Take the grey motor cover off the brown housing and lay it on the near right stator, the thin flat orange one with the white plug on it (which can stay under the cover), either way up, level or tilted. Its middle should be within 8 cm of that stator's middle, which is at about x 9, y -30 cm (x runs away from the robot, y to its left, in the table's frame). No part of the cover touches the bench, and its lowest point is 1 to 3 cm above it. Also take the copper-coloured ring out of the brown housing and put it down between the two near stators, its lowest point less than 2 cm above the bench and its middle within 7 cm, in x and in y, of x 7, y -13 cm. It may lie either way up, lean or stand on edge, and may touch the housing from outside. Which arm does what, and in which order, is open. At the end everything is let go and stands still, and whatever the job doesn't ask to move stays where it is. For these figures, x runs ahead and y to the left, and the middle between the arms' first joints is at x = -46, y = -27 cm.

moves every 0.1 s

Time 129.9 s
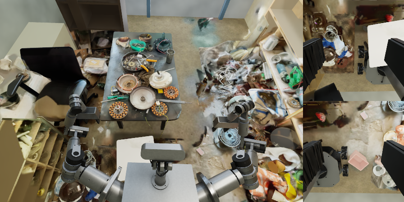C559 R626775355498600498600502497072e653755323 L405759363502600502600498498072e376745342

L506500504500497500500
L512500508501495499500
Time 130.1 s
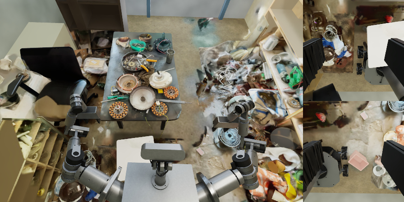C559 R625775355498600499600502497072e653755323 L407759364502600502600498500072e377744342

R501501499 L524501516501490498493e499489506
L534502524501485498493e504486510
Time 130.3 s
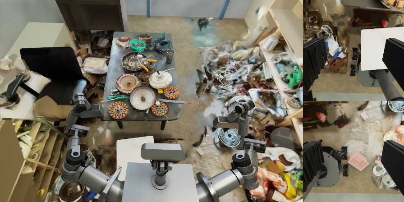C559 R625775355498600499600502497072e653755323 L412760367505600502600495507067e377743343

L541503530501481498490
L551503534501478497491
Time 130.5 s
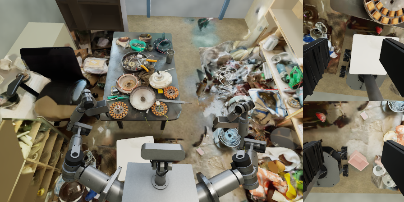C559 R625775355498600499600502497072e653755323 L424761375506600504596493527059e384741347

L555504534501476496490
L556506534501474496492
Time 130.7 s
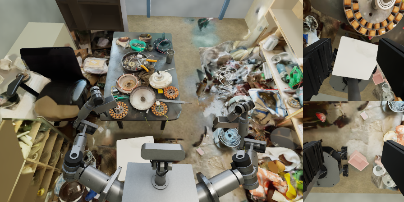C559 R625775355498600499600502497072e653755323 L433762381508600505591490541053e391741350

L556509531501471496490
L557510528502469495492
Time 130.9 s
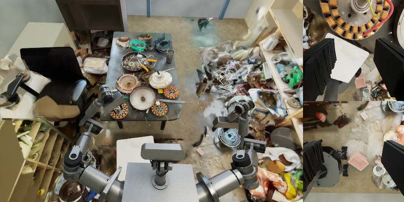C559 R625775355498600499600502497072e653755323 L445764388510599508579487561045e400741352

L555513523502467494492
L554515520502466494493
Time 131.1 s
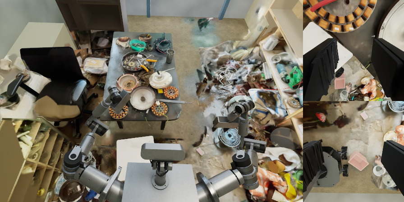C559 R625775355498600499600502497072e653755323 L461768394512598513553482583039e411742352

L551516517501467495492
L550516515501467495493
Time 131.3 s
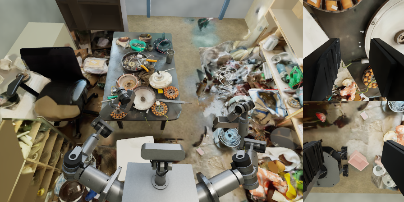C559 R625775355498600499600502497072e653755323 L472772398512598517528480594033e419743351

L543513512501471495494
L537511510501476496495
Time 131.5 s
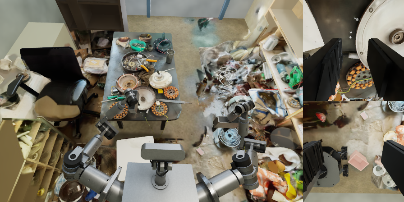C559 R625775355498600499600502497072e653755323 L481775400512597520507479597029e426744350

L525507507501484497500
L516503503501491498500
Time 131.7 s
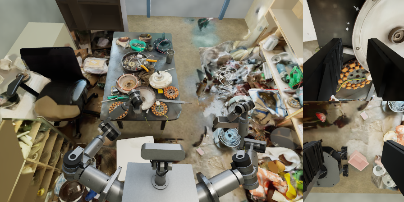C559 R625775355498600499600502497072e653755323 L485776401511597522498478598028e430744349

L507501502501495499500
L502499500e507502497
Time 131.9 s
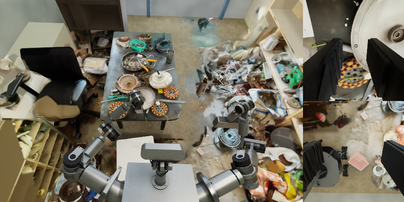C559 R625775355498600499600502497072e653755323 L486777402512597523493478597028e432744349

Le506502498
L502499499
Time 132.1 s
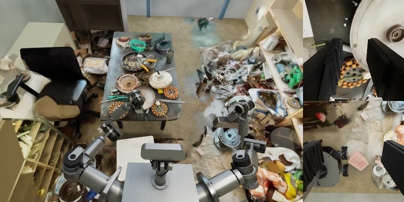C559 R625775355498600499600502497072e653755323 L487776402512597523493477597028e433744348

hold
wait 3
L501505500
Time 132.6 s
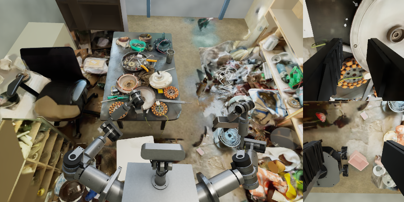C559 R625775355498600499600502497072e653755323 L487777402511597523493477597028e433744348

L502511501500500498500
L504522502500501496494
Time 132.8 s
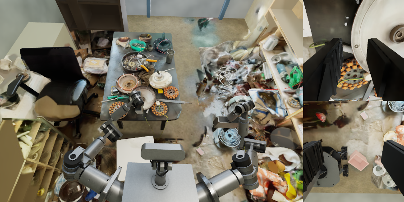C559 R625775355498600499600502497072e653755323 L488780402514596523493477597026e432747347

L505530502500501495494
L503527502500500497500e502518487
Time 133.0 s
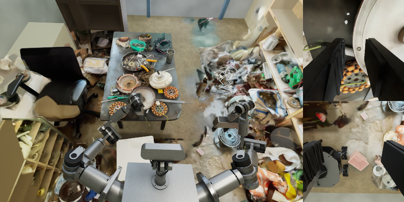C559 R625775355498600499600502497072e653755323 L488786403517596524493477597023e430750345

L501521503e506512489
L503515501
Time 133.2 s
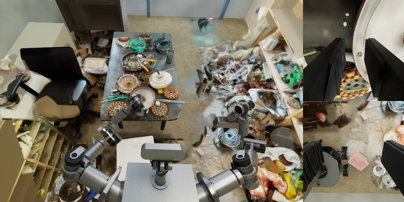C559 R625775355498600499600502497072e653755323 L489789404518596524493477597023e431752343

L502510502
L501505501500501500477
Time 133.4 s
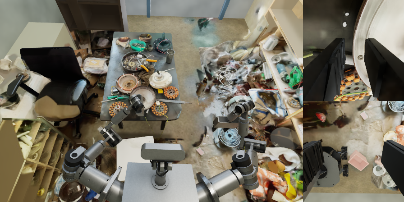C559 R625775355498600499600502497072e653755323 L489792404518596524493477597012e431753342

L500502500500501500477
hold
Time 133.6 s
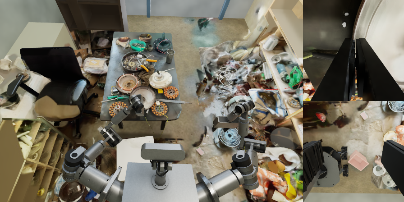C559 R625775355498600499600502497072e653755323 L489792404518596524494477597002e431753342

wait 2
L500491500
L500482500
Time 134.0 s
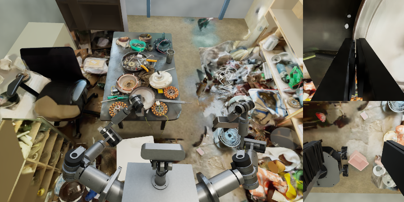C559 R625775355498600499600502497072e653755323 L489791404517596522493478597002e432752343

L501479501
L501478501
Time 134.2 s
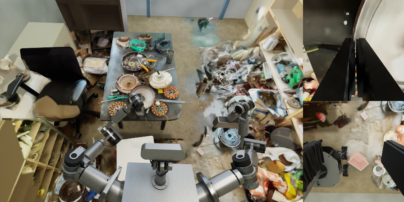C559 R625775355498600499600502497072e653755323 L489786404517596522494479597002e432750344

L501487501
L501496501e505500499
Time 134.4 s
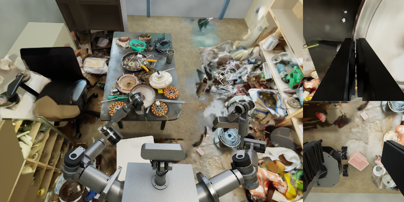C559 R625775355498600499600502497072e653755323 L489784404517596523493478597002e433749345

Le505502498
hold
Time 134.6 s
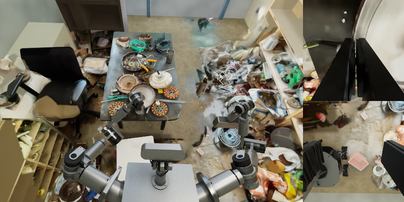C559 R625775355498600499600502497072e653755323 L489784404517596523493478597002e434750344

hold
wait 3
L504499497499503501498
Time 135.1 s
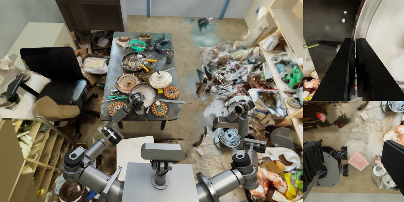C559 R625775355498600499600502497072e653755323 L489784404517596523493478597002e434750344

L509498493499507503498
L518495486498514506498
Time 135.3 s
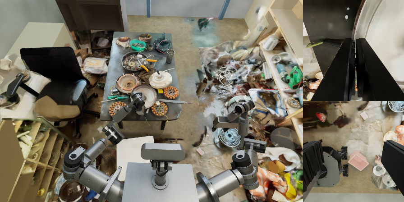C559 R625775355498600499600502497072e653755323 L492783401515597520502480598002e436748345

L525492480497520508498
L532489477497525509498
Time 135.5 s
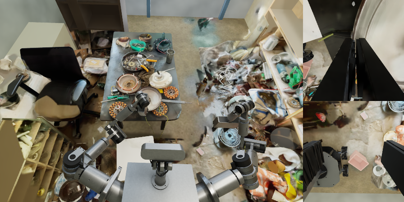C559 R625775355498600499600502497072e653755323 L497782396512598515521483596002e442743345

L535489475496527511498
L532490476497524510498
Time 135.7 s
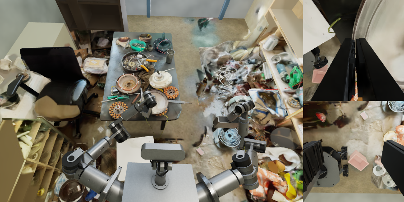C559 R625775355498600499600502497072e653755323 L505780391506599510542488590002e449737346

L528490479497521509498e525469500
L520499486498515506498e515478501
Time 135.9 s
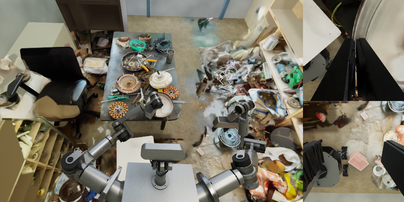C559 R625775355498600499600502497072e653755323 L510779386502600507555493583002e454731345

L511506493500509504498
L504513496500504502498
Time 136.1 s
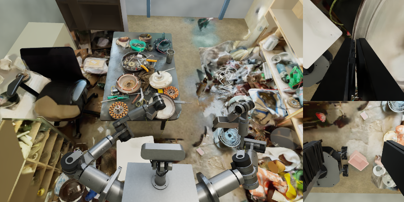C559 R625775355498600499600502497072e653755323 L512781385500600507560494580002e455730345

L501517498
L500515499
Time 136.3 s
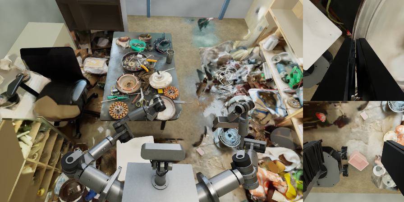C559 R625775355498600499600502497072e653755323 L512784384500600507560494580002e455732344

L499511500e494500503
L500506500500500500520e495497504
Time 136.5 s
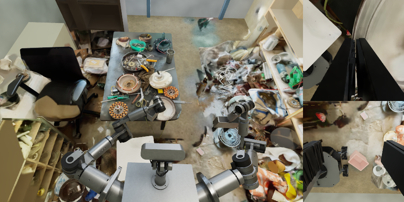C559 R625775355498600499600502497072e653755323 L513786384500600507560494580002e454732344

L498501501500500500520
L500500500499499500505
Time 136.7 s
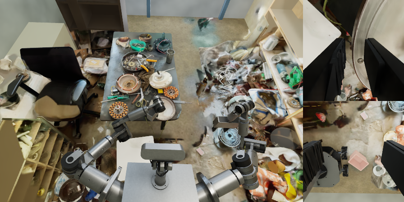C559 R625775355498600499600502497072e653755323 L512786385500600507560494580022e453731345

hold
hold
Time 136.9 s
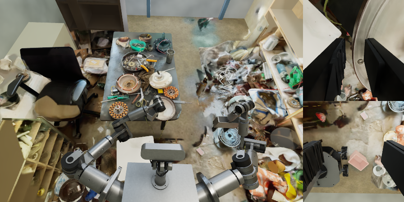C559 R625775355498600499600502497072e653755323 L512786385500600507560494580022e454731345

hold
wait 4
L499493500
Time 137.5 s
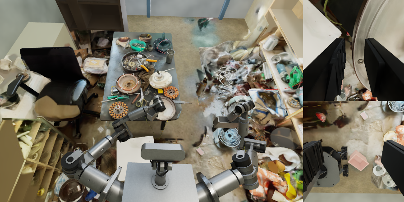C559 R625775355498600499600502497072e653755323 L512785385500600507560494580022e454731345

L499485501
L497475505501502500500
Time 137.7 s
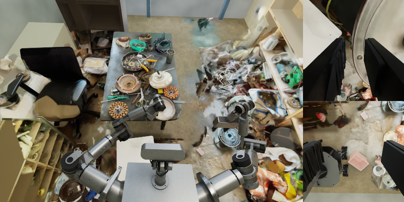C559 R625775355498600499600502497072e653755323 L512782385500600507560494580022e454729346

L494466509502504500500
L486475522505512502500
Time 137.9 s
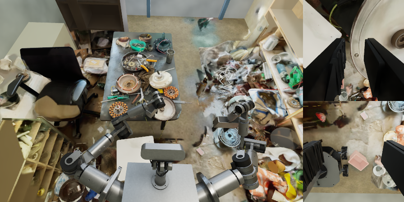C559 R625775355498600499600502497072e653755323 L510775388500600509565493576022e453725348

L478486533508519503500e478490515
L469493543511525504505e466496517
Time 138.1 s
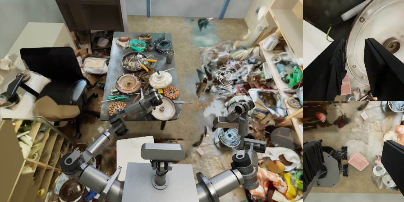C559 R625775355498600499600502497072e653755323 L507773394500599514573491567022e449724350

L462496553514531505505
L461498554514532505500
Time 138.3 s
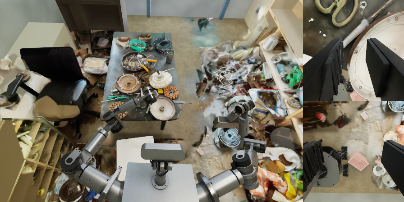C559 R625775355498600499600502497072e653755323 L498771408503596527591487539026e439724355

L460498554513531506500
L460501554513531506500
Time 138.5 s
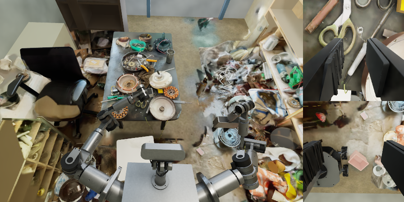C559 R625775355498600499600502497072e653755323 L490771421507593536598488513026e429725357

L460503553513531505500
L460506552513531505506
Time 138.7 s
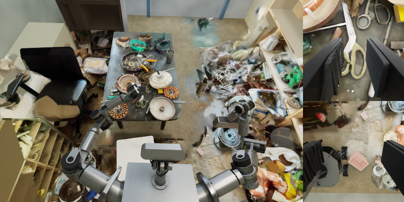C559 R625775355498600499600502497072e653755323 L484771430512590542599490493026e421726358

L459508553513531505506
L465508546511527504500
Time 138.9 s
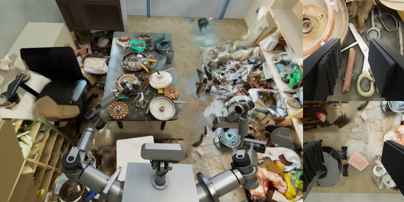C559 R625775355498600499600502497072e653755323 L475773444522585548592498462032e411727358

L469507539510522504500
L479505526507515503500
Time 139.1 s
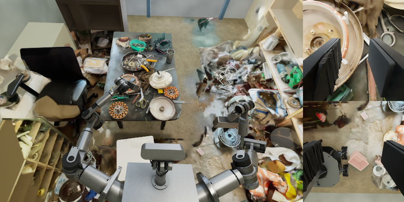C559 R625775355498600499600502497072e653755323 L469774452527582550585503448032e408727358

L488503515503509501500
L494501507501504500500
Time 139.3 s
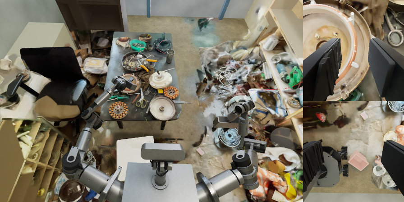C559 R625775355498600499600502497072e653755323 L468775454530582549582505443032e407727358

L498500502
hold
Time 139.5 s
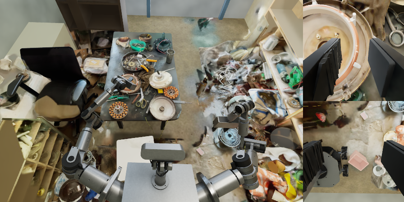C559 R625775355498600499600502497072e653755323 L467775455530582550582505443032e407727358

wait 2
L502504503
L504508506500499501500
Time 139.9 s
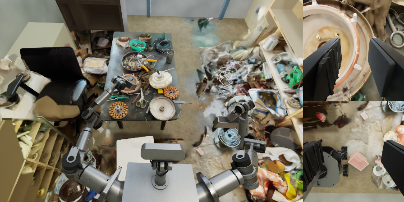C559 R625775355498600499600502497072e653755323 L467776456530582550582504443032e409727358

L508516509
L511522513500498501500
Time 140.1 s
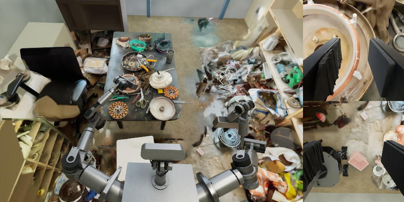C559 R625775355498600499600502497072e653755323 L469779457529581550583505444032e412727359

L507521509
L504518504
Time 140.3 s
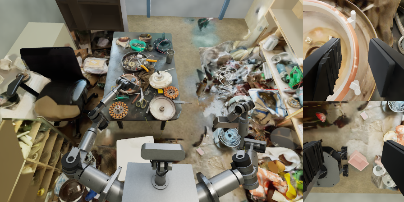C559 R625775355498600499600502497072e653755323 L471784459528582550583505445032e417727358

L501514502
L500511501
